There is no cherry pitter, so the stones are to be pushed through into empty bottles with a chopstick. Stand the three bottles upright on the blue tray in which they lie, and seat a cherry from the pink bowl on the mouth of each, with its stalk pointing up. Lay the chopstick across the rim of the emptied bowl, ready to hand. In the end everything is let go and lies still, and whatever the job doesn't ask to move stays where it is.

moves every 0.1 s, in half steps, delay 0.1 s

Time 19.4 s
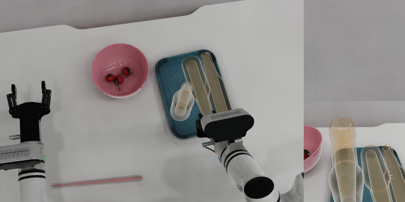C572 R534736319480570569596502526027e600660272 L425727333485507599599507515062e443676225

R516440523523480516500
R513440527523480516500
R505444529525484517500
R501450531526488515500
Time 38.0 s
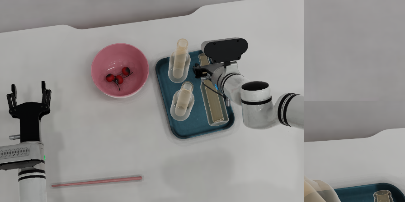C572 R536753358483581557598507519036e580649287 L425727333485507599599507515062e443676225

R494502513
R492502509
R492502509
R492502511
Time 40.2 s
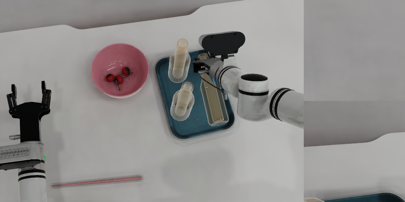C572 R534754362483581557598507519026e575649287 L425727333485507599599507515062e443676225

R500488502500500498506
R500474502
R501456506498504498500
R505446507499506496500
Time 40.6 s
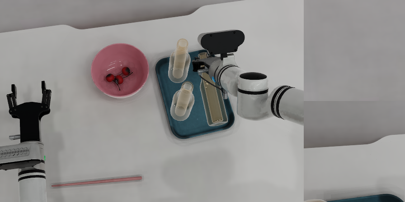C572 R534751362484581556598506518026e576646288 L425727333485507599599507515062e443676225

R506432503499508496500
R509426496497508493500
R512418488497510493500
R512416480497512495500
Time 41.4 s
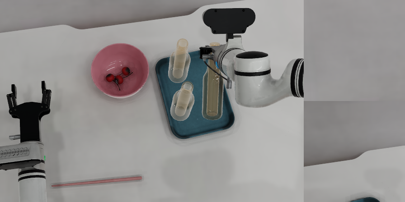C572 R538723355497584554600500505027e582624295 L425727333485507599599507515062e443676225

R501478486
R500492498
hold
hold
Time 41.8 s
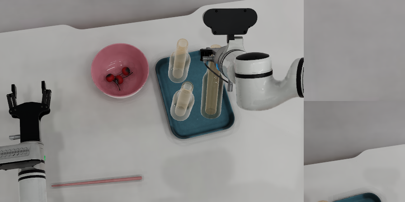C572 R537719352498585553600500504027e583621295 L425727333485507599599507515062e443676225

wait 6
R500492490508498501490
R498486477516496501490
R497488461522490500490
R498486453528488501490
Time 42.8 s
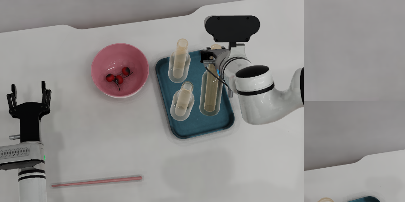C572 R537715350496578562600501505026e585623295 L425727333485507599599507515062e443676225

R498486445531488499490
R497486440530488501490
R499490439532488504490
R504494444530488503490
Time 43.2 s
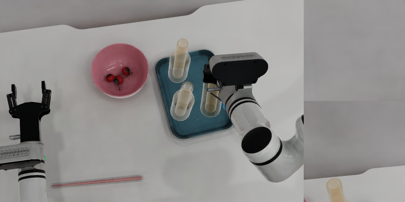C572 R537712341490563577599501512026e586630293 L425727333485507599599507515062e443676225

R501502460518492501490
R502502468514494501490
R503502470516496503490
R504506468514496502490
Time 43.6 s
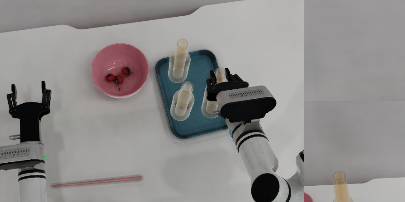C572 R538711334485551585599500517026e585641290 L425727333485507599599507515062e443676225

R502504478510496502490
R503504484508496501490
R503506484508498501490
R503508482508498501490
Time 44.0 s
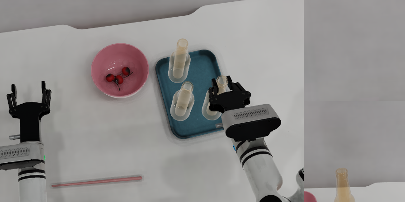C572 R538711330482544588598500520026e585647287 L425727333485507599599507515062e443676225

R501506484508498503490
R502508488506498501490
R502508490504498501490
R501508492
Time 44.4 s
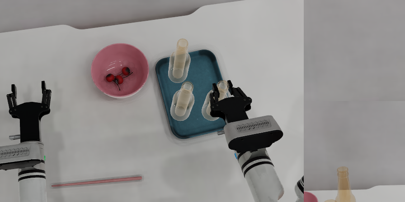C572 R539712328481538590598500521026e584651285 L425727333485507599599507515062e443676225

R499508494
R499506494
R499506494
R499506494
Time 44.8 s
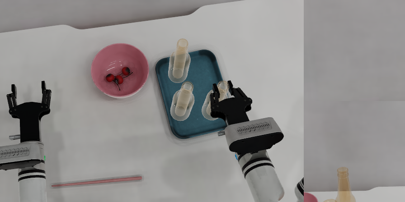C572 R539712328481538591598500521026e584652285 L425727333485507599599507515062e443676225

R499508494
R499506496
R499506496
R499506496
R501506496498500500514 L514494501493496505471
R501504496498500500509 L530488501486492508471
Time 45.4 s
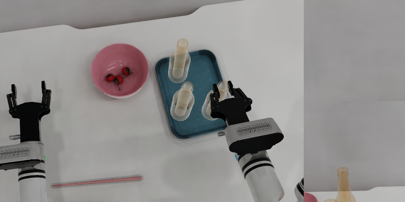C572 R539712327481538591598500521027e584652284 L426727333484508598598509515057e444676223

R506492479500498500506 L540478501481488507482
R510476465 L539480499476484512500
R529466465500488500500 L545480500474486511500
R543458477500478502500 L543482500472486511500e558508484
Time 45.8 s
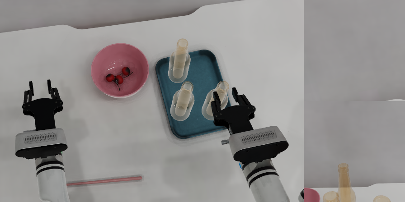C572 R540711322478539589597500524035e586652284 L433724333475521594595525520034e450679210

R557458502502472498500e582422521 L547484500470488511500
R547466512502468498500e578406518 L561490501465492514500
R545478518502468500500 L575500501459498515500e488498553
R539488519502466498500 L577504502459502513500e488494569
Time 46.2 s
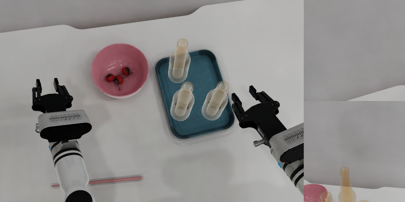C572 R549705321460539583590502543035e599638287 L440722333464536586589542520034e455680211

R537496519505466497500 L560502503467506514500
R531500518506466499500 L546504502471508517500
R526506515506466499500 L548512503469512513500e492486566
R520506512508466499500 L550514505469518513500e488480567
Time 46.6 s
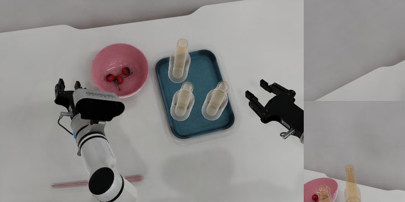C572 R556705324439538569576503565035e606627288 L453724333464555575583555500034e454678225

R519508509508466501500 L538514503471522513500
R519510509508466501500 L536518502472524509500
R515512507508466501500 L530516501475524506500e462472552
R511510506509466504500 L526514503477526504500e450464554
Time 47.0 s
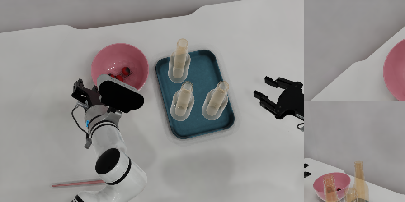C572 R559708325425535557561502579035e608629286 L461728333471566569578558477034e451675234

R513512504508472503500 L518512503479532504500
R513512504506480503500 L520510504480532498500
R506506503504488501500 L518510503483532495500
R498500500504494501500 L519508506485532493500e448458527
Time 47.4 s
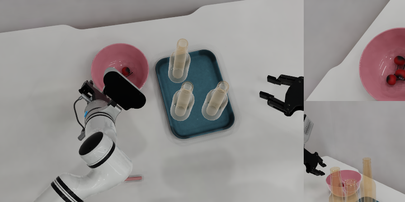C572 R562711326416532545547501588035e609638283 L466732332485577562569553451034e442668241

R496494497 L515508505485530493500e453458526
R498496498 L511506506489526494500
R498494500 L509506504491520492500
R498496500 L508506503495514495500
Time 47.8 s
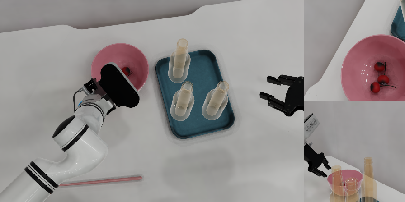C572 R562711326416531544546500589035e609639282 L470734333502583556559544432034e434662245

R498496500 L508504503496508497500
L510506502496508497500
L506504503498506498500
hold
